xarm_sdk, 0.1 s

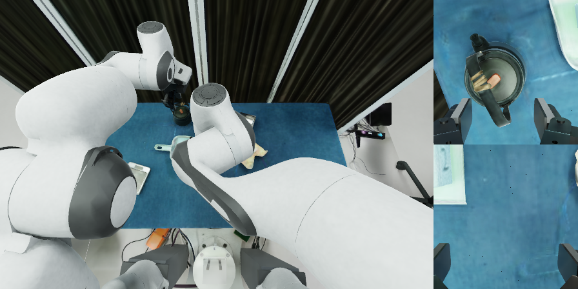R 437 27 200, -1 0 -100, -1 -100 0, 85. L 675 193 163, -1 -2 -100, -97 24 0, 50. Camera 195 1 845, 39 1 -92, 5 -100 1
right.set_servo_cartesian([437.0, 27.1, 199.9, -179.8, 0.4, -0.7])
right.set_gripper_position(845)
left.set_servo_cartesian([674.6, 193.2, 163.2, -180.0, -1.2, -103.8])
left.set_gripper_position(505)

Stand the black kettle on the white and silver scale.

left.set_servo_cartesian([670.4, 197.1, 163.5, -180.3, -0.2, -105.7])
left.set_gripper_position(510)
